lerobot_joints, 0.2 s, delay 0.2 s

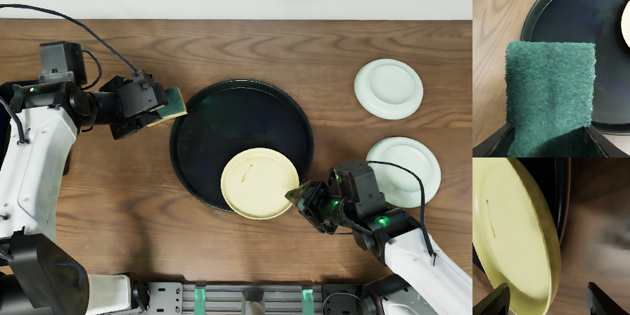R joints 20 65 23 -18 -25 63, 206 -99 61, 28 55 -78, -48 -63 -61, 53. L joints 9 92 74 -50 38 77, 374 208 189, 40 -55 -74, -91 -33 -25, 42. Camera 63 35 788, 32 0 -95, 1 -100 0
{"right_j1.pos": 20.2, "right_j2.pos": 64.5, "right_j3.pos": 22.9, "right_j4.pos": -17.7, "right_j5.pos": -25.1, "right_j6.pos": 62.9, "right_grip.pos": 57, "left_j1.pos": 9.0, "left_j2.pos": 92.3, "left_j3.pos": 74.2, "left_j4.pos": -49.5, "left_j5.pos": 37.8, "left_j6.pos": 77.2, "left_grip.pos": 46}

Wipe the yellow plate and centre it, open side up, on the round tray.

{"right_j1.pos": 22.4, "right_j2.pos": 70.2, "right_j3.pos": 21.8, "right_j4.pos": -11.2, "right_j5.pos": -22.6, "right_j6.pos": 65.6, "right_grip.pos": 40, "left_j1.pos": 9.0, "left_j2.pos": 92.3, "left_j3.pos": 74.2, "left_j4.pos": -49.5, "left_j5.pos": 37.8, "left_j6.pos": 77.2, "left_grip.pos": 0}
